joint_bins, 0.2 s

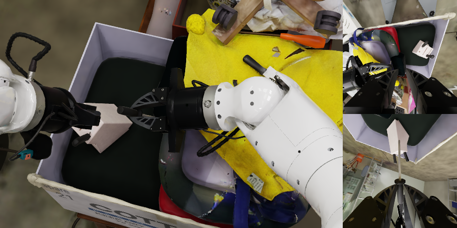R joints 8 -81 -48 -56 -92 27 -45, 505 130 472, -6 87 -50, -94 -21 -26, 15. L joints -61 -78 97 -110 13 -16 22, 468 198 500, 38 -33 -86, 13 94 -30, 28. Camera 174 -26 1258, 40 10 -91, 25 -97 0

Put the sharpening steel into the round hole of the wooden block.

126 128 129 128 127 129 130 0 137 129 118 148 86 88 122 83
